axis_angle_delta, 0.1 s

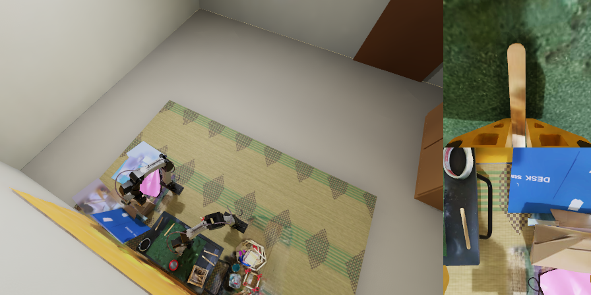R 272 -351 308, 48 1 -88, 0 -100 -1, 94. L 318 74 29, 12 -3 -99, -10 -99 1, 8. Camera 327 378 1814, -42 -24 -87, -49 87 0

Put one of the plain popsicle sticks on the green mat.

right position: 0.0 0.0 0.0
left position: -0.1 0.0 -0.2; rotation: 0.79 0.48 0.38 0.3; gripper: 0.0
